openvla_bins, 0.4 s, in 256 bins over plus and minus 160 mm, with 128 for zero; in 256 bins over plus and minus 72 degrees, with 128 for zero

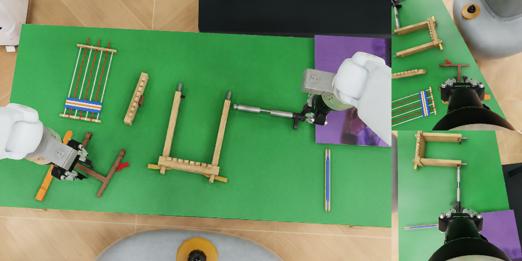R 265 -34 1236, -18 23 96, 16 -95 26, 16. L -260 99 1204, 26 34 90, -46 87 -19, 25. Camera 1461, 0 -26 -97

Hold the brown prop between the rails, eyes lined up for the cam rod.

128 128 128 128 128 128 0 128 128 128 128 128 128 0
